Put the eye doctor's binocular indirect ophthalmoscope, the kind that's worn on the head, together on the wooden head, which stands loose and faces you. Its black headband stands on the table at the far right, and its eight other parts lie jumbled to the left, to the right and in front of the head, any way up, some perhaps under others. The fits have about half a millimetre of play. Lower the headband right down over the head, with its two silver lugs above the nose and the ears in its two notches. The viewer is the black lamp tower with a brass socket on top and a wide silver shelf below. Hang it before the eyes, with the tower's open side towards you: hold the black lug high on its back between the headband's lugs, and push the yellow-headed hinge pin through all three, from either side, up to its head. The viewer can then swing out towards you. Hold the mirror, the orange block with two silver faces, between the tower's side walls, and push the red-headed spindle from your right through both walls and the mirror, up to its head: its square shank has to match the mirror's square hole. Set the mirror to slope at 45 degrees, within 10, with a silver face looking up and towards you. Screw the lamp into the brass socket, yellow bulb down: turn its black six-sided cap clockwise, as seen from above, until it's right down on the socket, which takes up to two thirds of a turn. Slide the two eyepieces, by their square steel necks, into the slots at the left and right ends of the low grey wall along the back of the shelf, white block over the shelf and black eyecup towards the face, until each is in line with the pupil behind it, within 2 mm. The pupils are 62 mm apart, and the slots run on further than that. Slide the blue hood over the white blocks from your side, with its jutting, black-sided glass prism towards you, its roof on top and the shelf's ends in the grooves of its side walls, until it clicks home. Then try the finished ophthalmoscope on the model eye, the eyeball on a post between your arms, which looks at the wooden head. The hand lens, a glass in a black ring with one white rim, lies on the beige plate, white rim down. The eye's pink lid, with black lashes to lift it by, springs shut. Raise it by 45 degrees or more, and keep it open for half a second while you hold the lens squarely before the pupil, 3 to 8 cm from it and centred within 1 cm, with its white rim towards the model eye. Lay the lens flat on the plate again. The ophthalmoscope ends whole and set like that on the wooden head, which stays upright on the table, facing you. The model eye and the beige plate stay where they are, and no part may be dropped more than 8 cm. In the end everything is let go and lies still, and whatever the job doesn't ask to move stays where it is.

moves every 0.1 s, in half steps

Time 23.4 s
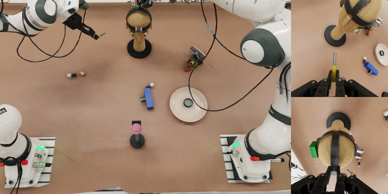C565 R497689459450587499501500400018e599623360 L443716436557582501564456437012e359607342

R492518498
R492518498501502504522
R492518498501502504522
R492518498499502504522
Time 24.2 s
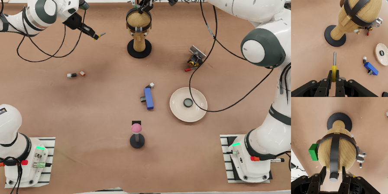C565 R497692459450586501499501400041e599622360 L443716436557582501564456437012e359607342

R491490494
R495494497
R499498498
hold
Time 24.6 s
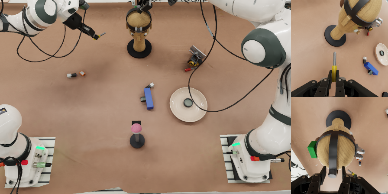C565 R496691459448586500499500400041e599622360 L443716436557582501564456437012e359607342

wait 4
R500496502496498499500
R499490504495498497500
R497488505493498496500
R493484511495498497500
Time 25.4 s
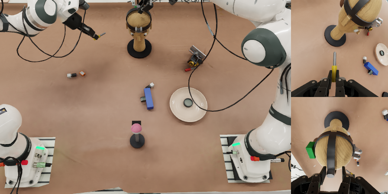C565 R497690457449586497501498400041e599622360 L443716436557582501564456437012e359607342

R492490517497500497460
R492500519497502497460
R492506519499502498462
R490510516499502498479
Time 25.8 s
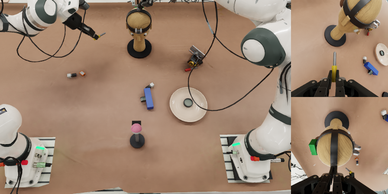C565 R498688458449586497502497400005e599623360 L443716436557582501564456437012e359607342

R489512510497502497495
R489510512
R489510512
R489510512
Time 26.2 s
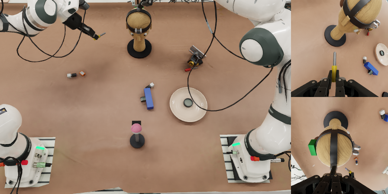C565 R497688458449586495502495400000e599624361 L443716436557582501564456437012e359607342

R489512510
R492512508
R492512508
R492512508
R492502508
R492494508
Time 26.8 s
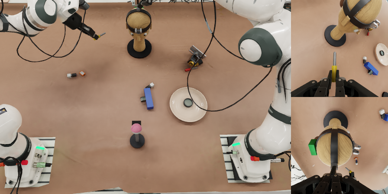C565 R497688459449586495502495400000e599625362 L443716436557582501564456437012e359607342

R494488507
R494484507
R499484506
R501484506
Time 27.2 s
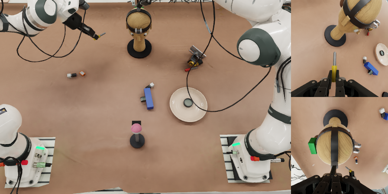C565 R496687459449586494502494400000e598626363 L443716436557582501564456437012e359607342

R503486507
R503488505
R503488505
R503488505
R503490505
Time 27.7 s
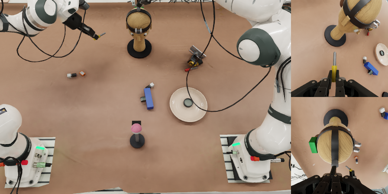C565 R496686459449586495501495400000e598626363 L443716436557582501564456437012e359607342

R503494503
R504496501
R504500501
R504500501
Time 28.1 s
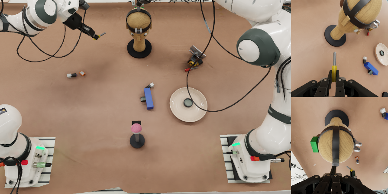C565 R496686460450586496501496400000e598626362 L443716436557582501564456437012e359607342

R504500501
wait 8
R497498495505502497500
R495498495508504494500
R495490495508504494500
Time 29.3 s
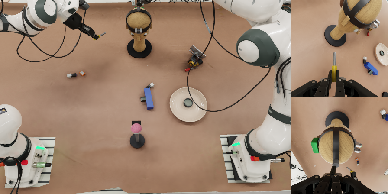C565 R496686459452587497500497400000e597625362 L443716436557582501564456437012e359607342

R495484495507504496500
R499490498
R501502502
R503512503
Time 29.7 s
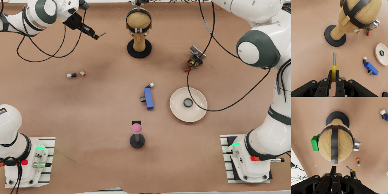C565 R495684459453588499500498400000e597625361 L443716436557582501564456437012e359607342

R503518503
R503516503
R501514502
R501510502502500500540
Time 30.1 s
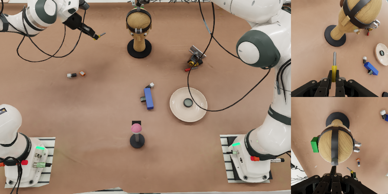C565 R496685459453588499499498400001e597625361 L443716436557582501564456437012e359607342

R500508502502500500540
R500508502502500500538
R500508502502500500524
R500508502501500502511
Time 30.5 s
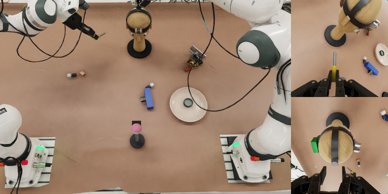C565 R496685459453588499499499400040e597625361 L443716436557582501564456437012e359607342

R500506502
hold
hold
R500496498
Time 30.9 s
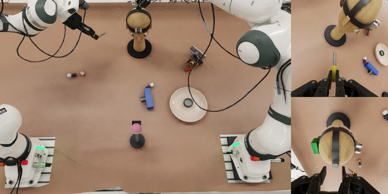C565 R496687459453588500499499400040e597625361 L443716436557582501564456437012e359607342

R500496498
R501496496
R501496496
R501496496
